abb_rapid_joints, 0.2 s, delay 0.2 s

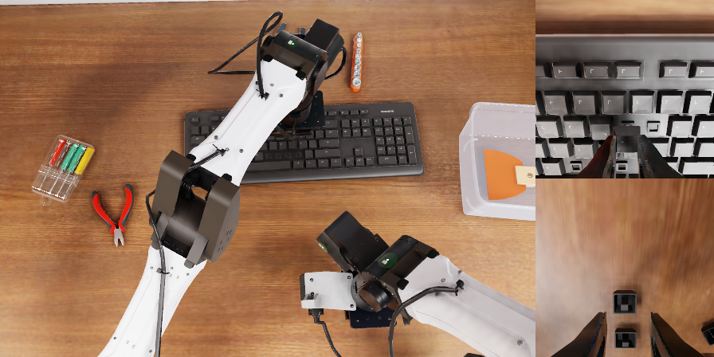R joints 40 78 36 -45 1 -51, 153 -120 36, 3 2 -100, 100 2 3, 27. L joints -33 152 146 -79 -2 -34, 446 -26 44, 6 -1 -100, 2 -100 1, 15. Camera 27 35 897, 36 -2 -93, -3 -100 1
T_ROB_R: MoveAbsJ [40.4,78.3,36.0,-45.4,0.6,-51.4], vmax, fine, tool0;
T_ROB_R: g_MoveTo 27.4;
T_ROB_L: MoveAbsJ [-33.3,152.2,145.8,-78.9,-2.1,-33.7], vmax, fine, tool0;
T_ROB_L: g_MoveTo 14.6;

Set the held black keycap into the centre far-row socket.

T_ROB_R: g_MoveTo 26.5;
T_ROB_L: MoveAbsJ [-33.3,152.3,144.6,-77.6,-2.1,-33.6], vmax, fine, tool0;
T_ROB_L: g_MoveTo 11.6;
